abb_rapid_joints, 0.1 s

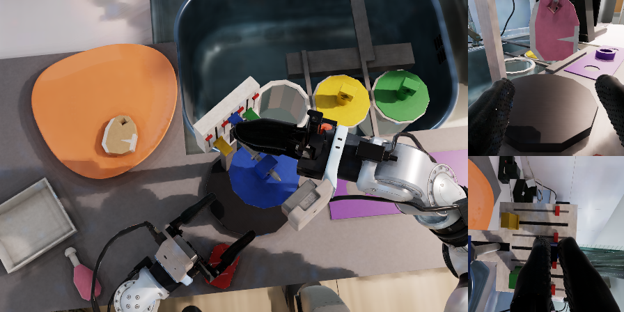R joints -47 -48 14 -21 -15 -8 43, 326 -18 269, 56 82 -12, 7 9 99, 8. L joints -4 24 -12 -4 -25 -5 -49, 262 26 77, 44 -90 4, -90 -44 0, 69. Camera 163 45 803, 25 -7 -97, -28 -96 0
T_ROB_R: MoveAbsJ [-46.8,-48.0,14.0,-20.8,-14.8,-7.8,42.6], vmax, fine, tool0;
T_ROB_R: g_MoveTo 8.3;
T_ROB_L: MoveAbsJ [-4.3,24.3,-12.1,-3.9,-25.1,-5.4,-48.7], vmax, fine, tool0;
T_ROB_L: g_MoveTo 68.5;

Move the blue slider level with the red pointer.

T_ROB_R: MoveAbsJ [-47.1,-48.1,14.0,-20.5,-14.4,-8.0,42.7], vmax, fine, tool0;
T_ROB_R: g_MoveTo 20.3;
T_ROB_L: g_MoveTo 69.6;
